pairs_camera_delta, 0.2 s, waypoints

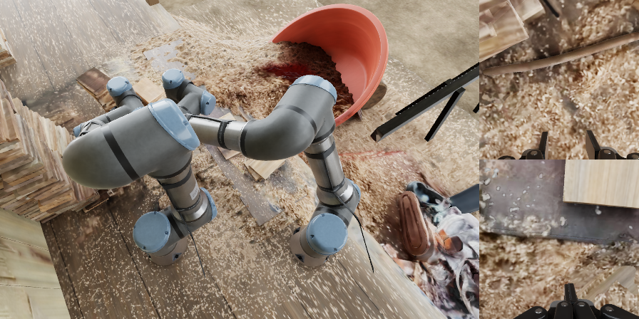R -239 -120 1122, -5 50 87, 63 68 -36, 0. L -393 -93 1107, 1 48 88, 10 -87 48, 42. Camera 984, 2 -48 -88

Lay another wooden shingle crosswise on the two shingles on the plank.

R: position x=+14 y=+11 z=-7 grip=+42 | L: position x=+19 y=+11 z=-6 rotation rx=-0.1 ry=+0.1 rz=+0.0 grip=+1
